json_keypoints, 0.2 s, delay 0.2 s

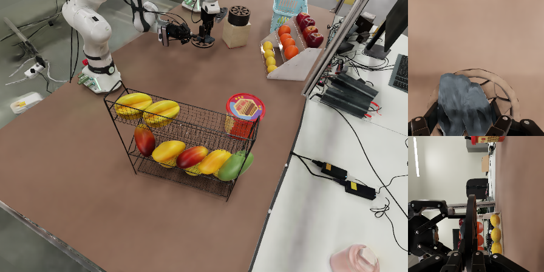R 266 -59 143, 100 6 1, 1 0 -100, 10. L 337 -48 154, 1 -2 -100, 5 -100 2, 75. Camera 855 -1143 871, -23 54 -81, 88 47 6
{"right": {"points": [146.7, -66.1, 141.9, 266.2, -58.5, 158.6, 266.6, -58.6, 128.2]}, "left": {"points": [335.8, -45.8, 273.7, 339.1, -94.9, 154.4, 334.1, -0.4, 152.9]}}

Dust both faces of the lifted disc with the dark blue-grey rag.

{"right": {"points": [145.9, -65.0, 140.4, 265.6, -57.2, 150.9, 265.7, -57.3, 130.9]}, "left": {"points": [343.8, -119.4, 260.4, 345.9, -147.1, 140.4, 342.2, -92.3, 140.3]}}
